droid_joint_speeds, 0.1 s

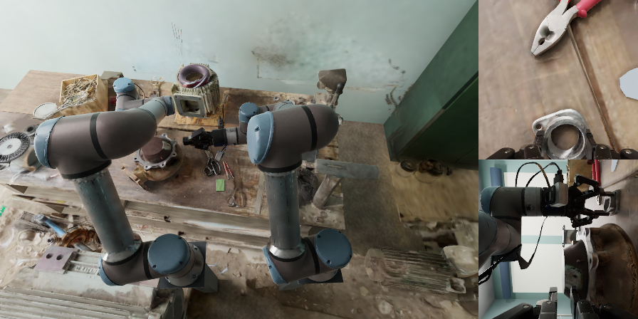R joints 102 -56 99 -39 7 87, 462 250 147, -8 100 -1, 1 -1 -100, 17. L joints 98 -58 95 -128 -90 128, 611 472 22, 0 0 -100, 87 -50 0, 46. Camera -160 26 1009, 52 0 -85, -3 -100 -2

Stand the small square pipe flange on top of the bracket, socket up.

[0.00, 0.00, 0.00, 0.00, 0.00, 0.00, 0.81, 0.00, -0.18, -0.11, 0.34, 0.00, 0.00, 0.93]
